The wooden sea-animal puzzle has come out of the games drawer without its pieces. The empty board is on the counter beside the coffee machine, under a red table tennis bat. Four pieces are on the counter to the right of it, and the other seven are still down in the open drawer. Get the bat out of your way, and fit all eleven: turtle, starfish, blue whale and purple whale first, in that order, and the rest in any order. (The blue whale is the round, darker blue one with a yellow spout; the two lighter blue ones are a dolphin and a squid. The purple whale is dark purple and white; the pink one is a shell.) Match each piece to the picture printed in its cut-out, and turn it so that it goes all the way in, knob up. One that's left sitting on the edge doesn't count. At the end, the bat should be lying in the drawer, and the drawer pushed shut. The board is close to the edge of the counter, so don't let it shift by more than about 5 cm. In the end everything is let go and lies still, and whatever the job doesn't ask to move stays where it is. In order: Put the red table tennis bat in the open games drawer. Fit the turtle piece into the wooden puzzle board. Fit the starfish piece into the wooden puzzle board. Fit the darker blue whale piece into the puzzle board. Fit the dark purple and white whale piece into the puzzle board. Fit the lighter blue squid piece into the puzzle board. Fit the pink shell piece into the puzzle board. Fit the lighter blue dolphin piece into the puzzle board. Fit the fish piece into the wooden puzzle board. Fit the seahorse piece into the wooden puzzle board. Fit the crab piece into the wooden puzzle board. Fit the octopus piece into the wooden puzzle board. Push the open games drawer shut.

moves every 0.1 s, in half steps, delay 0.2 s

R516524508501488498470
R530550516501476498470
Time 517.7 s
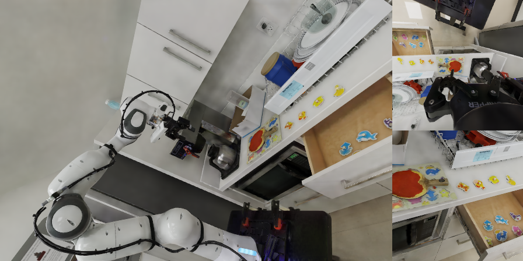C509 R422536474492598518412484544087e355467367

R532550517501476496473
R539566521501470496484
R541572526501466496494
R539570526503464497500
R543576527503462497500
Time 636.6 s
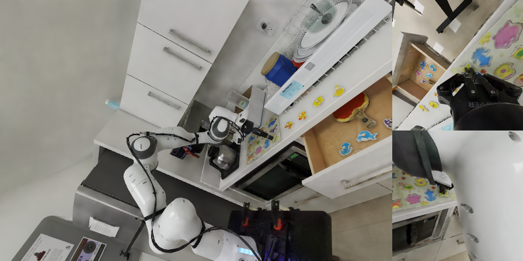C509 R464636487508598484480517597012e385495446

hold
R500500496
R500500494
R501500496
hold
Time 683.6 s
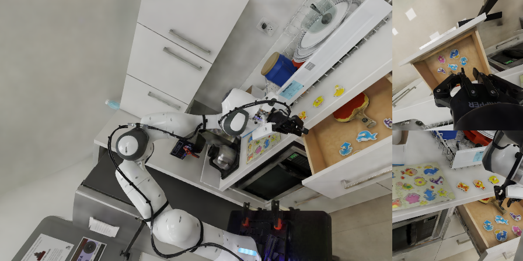C509 R493629427504600493438508578032e408485419

R516554448505484504500
R519566456506484502500
R526582454506480502500
R525598456506480502500
R525608462503480503500
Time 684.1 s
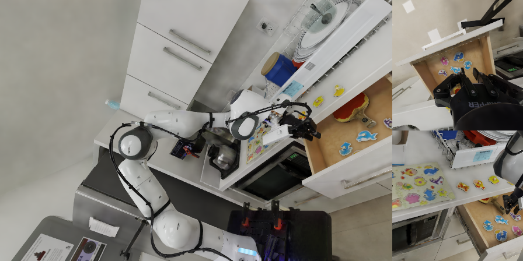C509 R495636417502600496431505572032e415489415

R522612470503480503500
R519586484504486501500e559562492
R516588491504486501500e555564491
R513584494504486501500
R510584495504484501500
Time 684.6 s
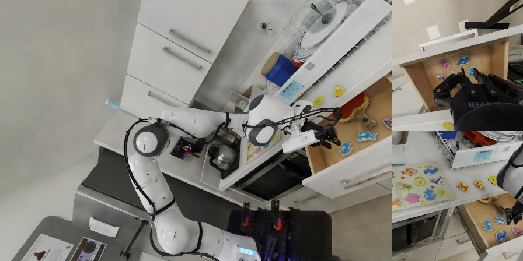C509 R498652411500600498424502565032e425498412

R509580493502486501500
R509564493502488501500
R507556494502492501500
R506548496502492501500
R506544496501494498500
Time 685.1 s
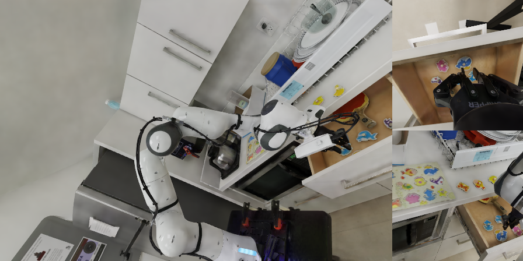C509 R498662411499600499420500560032e431505410

R504540495501494498500
R502540494
R502538494
R503538493
R503536493500494500500
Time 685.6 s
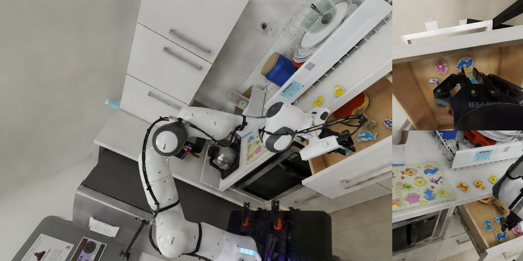C509 R499667411500600500419500559032e433509410

R503530493
R502524494
R502520494
R500518494
R500516494
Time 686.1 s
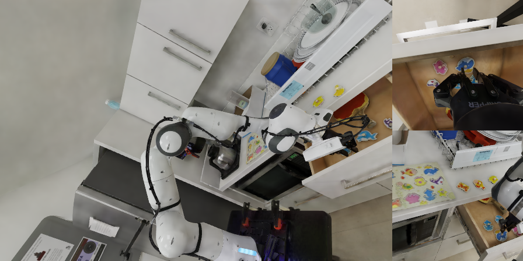C509 R499669411500600500419500558032e435512410

R498516493
R498516493
R500512496
R501506496
hold
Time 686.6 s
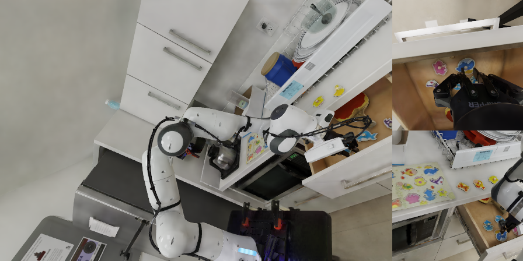C509 R499671411500600500418500557032e435513410

hold
R501496498
hold
hold
hold
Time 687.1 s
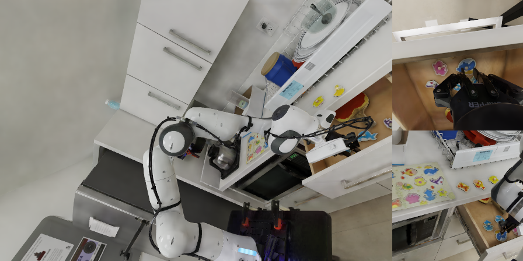C509 R499672410500600500418500557032e436514410

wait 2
R497498501
R497498501
R499510504
R502522507
R502524507
R503530508
R505532508
R505532508
R507532509
R507532509
R507532509
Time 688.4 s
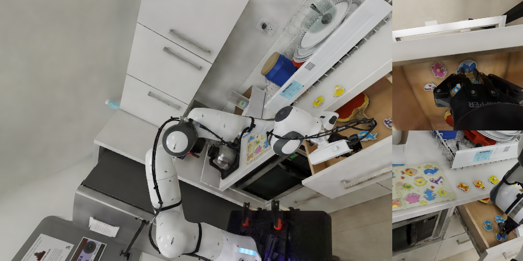C509 R499676410499600499417500556032e437517410

R508528507
R508522507
R508516507
R508512507
R508510507
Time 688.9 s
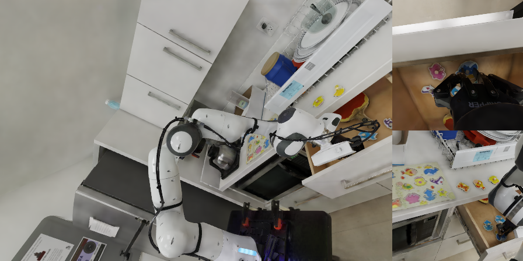C509 R499679410499600499417500556032e437519411

R504510506
R503508503
R502504501
hold
R501502498502502501468
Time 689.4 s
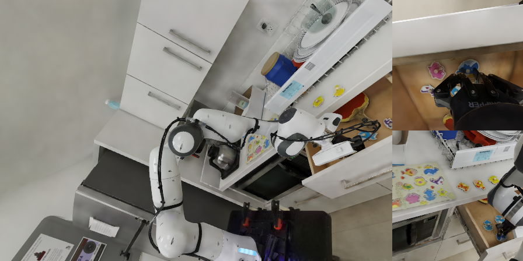C509 R500680411500600500417500556032e438520411

R498502499500502500468
R496502499500500500470
R494502500499500502481
R494502500499500502488
R494502500499500502488
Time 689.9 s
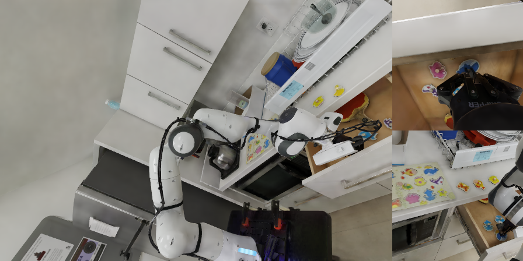C509 R501679411500600500418500557012e438520410

R494502500499500502488
R494502500
R494502500
R494502500
R494502500
R494502500
R494502500
R494502500
R494502500
R494466500
R494428500
R494384500500504500490
R498340499500506496490
R500354500501506496490
R495342509502506494490
R487336512502506494490
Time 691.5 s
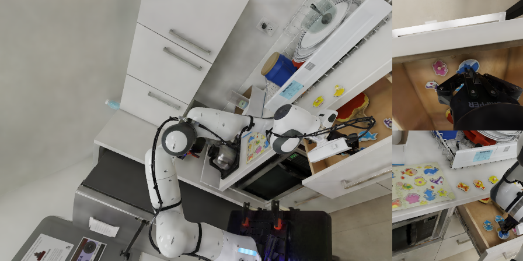C509 R501668411500600500419500558012e434512411

R480328529500506494490
R482360525501504496490
R475358538501504496490
R468370556500504494490
R463370576500506494490
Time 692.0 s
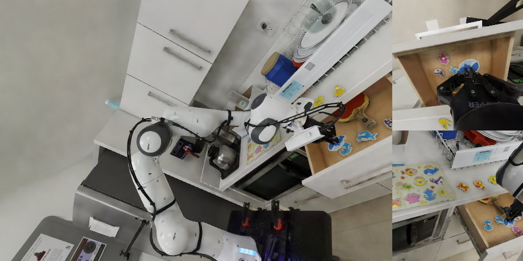C509 R500647417502600501420501561012e423496413

R459388591500506494490
R458406593500506494490
R461424586500504494490
R474444552
R476456551500504496490
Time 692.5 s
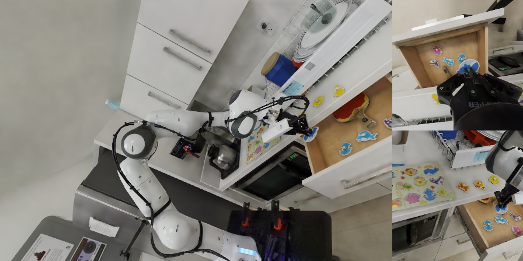C509 R494633434505600501422503563012e412487416

R479462554501504496490
R475462570502504494490
R483464556502504494490
R483464562500504494490
R485464567501504492490
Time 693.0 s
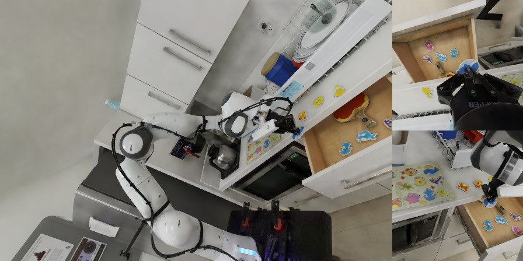C509 R489632447506600502424503565012e407486420

R485464578501504492490
R494466562501502492490
R496466567502502490490
R499470570502504490490
R496470582502504490490
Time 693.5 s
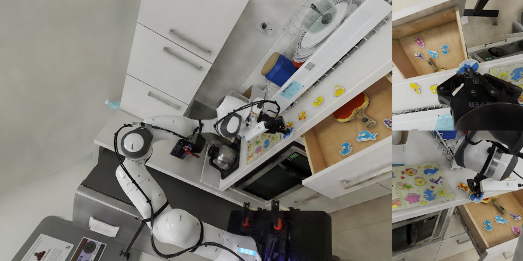C509 R483631459506600502425504566012e403485425

R503474565502504490490
R506478569502502490490
R508480574499504491490
R508482585500504489490
R510482568499502491490
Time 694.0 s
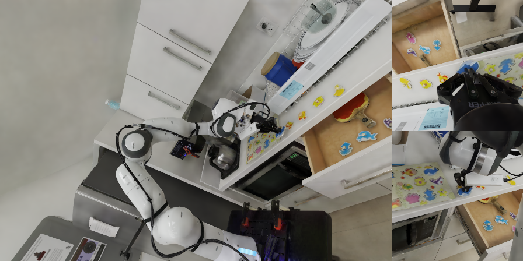C509 R478629472508600503427504568012e400486429

R510482575499502491490
R513482578499504491490
R513480589499504491490
R514480570500504494490e497516520
R519482574500502494490e498520523
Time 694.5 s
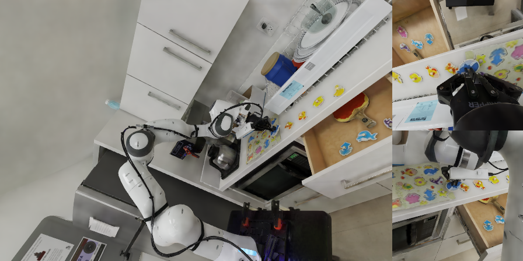C509 R476629486511599503429506570012e397489434

R526482578500504494490
R526480594500504494490
R524480578500502494490
R527484581500502494490
R531486576498502493490
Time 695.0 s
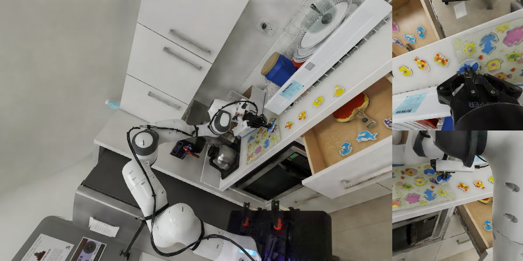C509 R476629500513599504430506571012e396494440

R535486576498504493490
R535486571498504493490
R534484556500502494490
R531492542500502494490
R529496530500502494490
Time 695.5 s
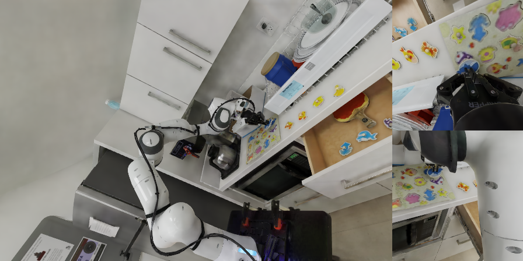C509 R477631511514599504431507572012e396500445

R525498524
R523498524
R523494524
R520494525
R520492525
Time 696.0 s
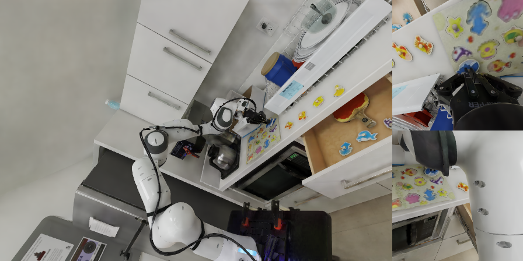C509 R478634514515599503432508573012e397504448

R519490522
R520486520
R517484517
R516484515
R517484513
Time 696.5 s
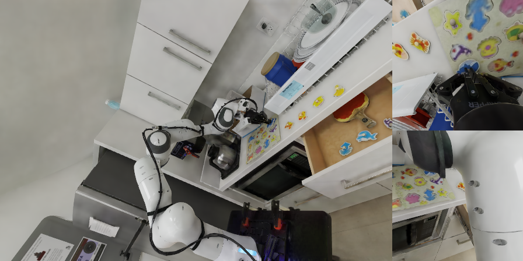C509 R479636516515599503432509572012e397506449

R517484513
R517484513
R515484510
R511484504
R509488499
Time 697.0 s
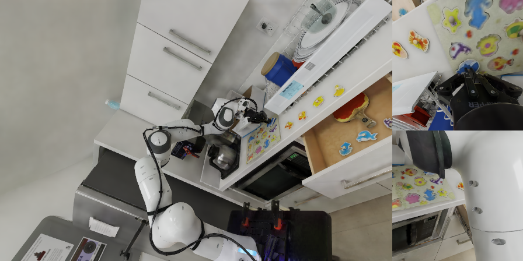C509 R480635517516599504432508573012e398506449

R503492497
R499496497
R496498499
R494498500
R494498498
